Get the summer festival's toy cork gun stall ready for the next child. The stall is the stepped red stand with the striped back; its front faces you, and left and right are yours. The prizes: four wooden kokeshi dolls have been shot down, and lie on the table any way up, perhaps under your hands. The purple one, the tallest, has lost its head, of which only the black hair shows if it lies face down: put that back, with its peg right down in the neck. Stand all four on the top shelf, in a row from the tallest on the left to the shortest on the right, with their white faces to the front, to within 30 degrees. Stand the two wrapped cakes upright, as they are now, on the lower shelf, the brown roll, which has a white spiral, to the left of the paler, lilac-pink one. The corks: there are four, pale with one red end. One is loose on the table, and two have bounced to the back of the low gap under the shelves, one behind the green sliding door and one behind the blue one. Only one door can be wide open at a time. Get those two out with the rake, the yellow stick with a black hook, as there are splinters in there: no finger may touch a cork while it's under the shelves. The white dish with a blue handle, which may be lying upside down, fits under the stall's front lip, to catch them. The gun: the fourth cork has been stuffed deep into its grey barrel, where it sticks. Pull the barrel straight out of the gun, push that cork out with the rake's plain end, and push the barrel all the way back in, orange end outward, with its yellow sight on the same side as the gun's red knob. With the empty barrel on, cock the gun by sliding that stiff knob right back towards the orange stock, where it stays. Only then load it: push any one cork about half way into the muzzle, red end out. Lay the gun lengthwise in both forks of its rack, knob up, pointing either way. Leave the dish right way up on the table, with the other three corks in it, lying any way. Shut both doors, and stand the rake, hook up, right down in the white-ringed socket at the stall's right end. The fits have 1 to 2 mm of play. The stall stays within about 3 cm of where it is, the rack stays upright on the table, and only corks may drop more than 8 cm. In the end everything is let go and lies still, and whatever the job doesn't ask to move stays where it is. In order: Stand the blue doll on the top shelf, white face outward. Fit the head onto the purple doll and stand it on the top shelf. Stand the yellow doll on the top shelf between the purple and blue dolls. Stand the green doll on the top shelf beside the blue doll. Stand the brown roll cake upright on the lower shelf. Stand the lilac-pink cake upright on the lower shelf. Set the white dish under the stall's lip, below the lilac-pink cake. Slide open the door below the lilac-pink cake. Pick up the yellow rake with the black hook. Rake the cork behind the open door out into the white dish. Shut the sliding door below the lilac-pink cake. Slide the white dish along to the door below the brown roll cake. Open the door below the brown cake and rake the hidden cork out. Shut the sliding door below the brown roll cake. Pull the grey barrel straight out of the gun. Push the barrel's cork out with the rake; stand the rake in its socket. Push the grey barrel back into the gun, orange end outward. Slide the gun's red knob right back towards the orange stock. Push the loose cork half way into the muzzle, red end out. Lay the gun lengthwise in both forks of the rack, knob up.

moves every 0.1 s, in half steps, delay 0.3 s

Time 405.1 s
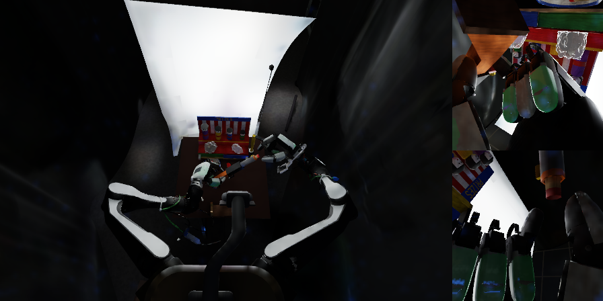C558 R541722388417460461535518408031 L498755378596517522479496598020

R512506507498504494500
R512506507500504494500
R513506509500506494500
R513506509500506494500
R510506507500504494500
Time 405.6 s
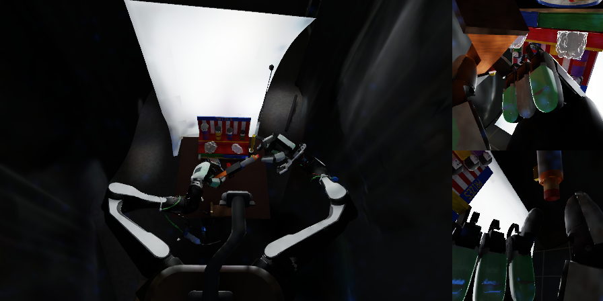C558 R541722388417460461535518408031 L498755378596517522479496598020

R510508507500504492500
R510508507500504494500
R512506507500504494500
R513506509500506494500
R513506509500506494500
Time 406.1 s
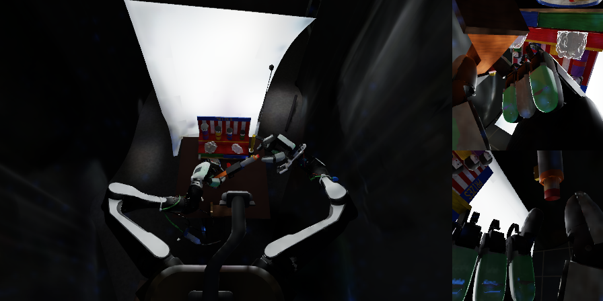C558 R541722388417460461535518408031 L498755378596517522479496598020

R513506509498504494500
R510506507498504494500
R511506509500506492500
R512506507500506492500
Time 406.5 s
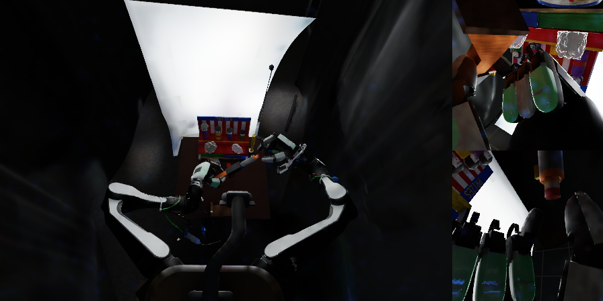C558 R541721388417460461535518408031 L498755378596517522479496598020

R512506507500504494500
R512506507500504494500
R511508509500506494500
R511506509500506494500
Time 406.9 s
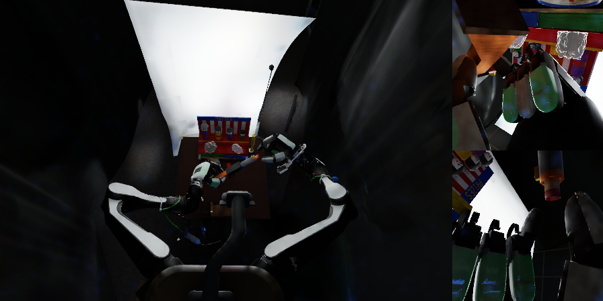C558 R541722388417460461535518408031 L498755378596517522479496598020

R510506507500504494500
R512506507500504494500
R513506509498506494500
R517496509498506494505 L500498502504502502490
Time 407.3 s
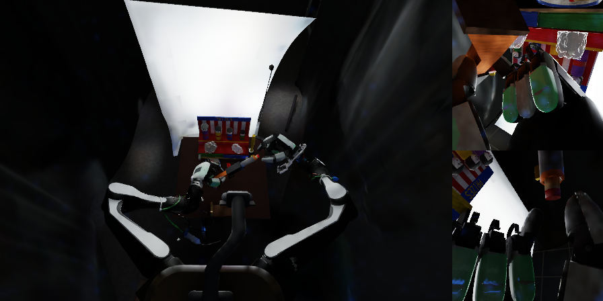C558 R541722388417460461535518408031 L498755378596517522479496598020

R521488509500504494505 L500496504510502505490
R531468512500506494509 L499490510519504513490
R539450514500506492509 L499486514527506516490
R537454516497514488510 L499480516531506518490
R533466516495522486508 L499480516533506520490
R519490511487530483507 L499482516531508518490
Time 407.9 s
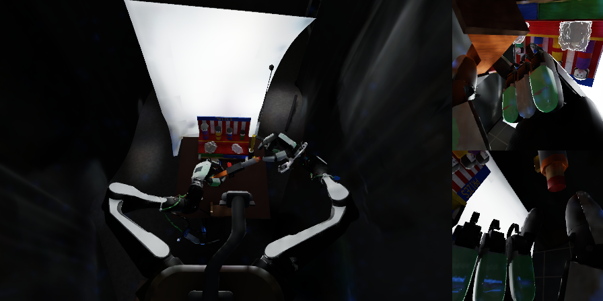C558 R542718388418459460537516408033 L499753378596520521482486597020

R506510506483536479506 L499482516531508518490
R498520500481538477506 L495482518533506520490
R496520498479536479506 L497480516533506520490
R496522498477536479506 L497482516533506520490
